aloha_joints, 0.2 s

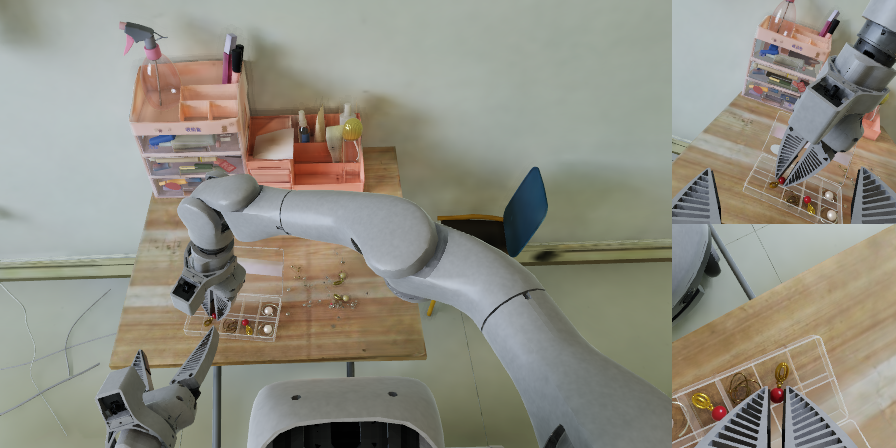R joints 39 20 -116 -46 18 0 61, 489 232 44, 8 15 -99, 46 87 17, 11. L joints 125 -17 -8 -165 -17 25 -12, 345 257 172, 93 0 -35, 11 -94 31, 119. Camera -123 5 995, 66 -1 -75, -3 -100 -1
[2.173, -0.289, -0.148, -2.878, -0.297, 0.430, -0.213, 0.99, 0.684, 0.343, -2.028, -0.798, 0.318, -0.006, 1.070, 0.09]

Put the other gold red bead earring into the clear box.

[2.173, -0.289, -0.148, -2.878, -0.297, 0.430, -0.213, 0.99, 0.676, 0.350, -2.031, -0.778, 0.315, 0.005, 1.070, 0.22]
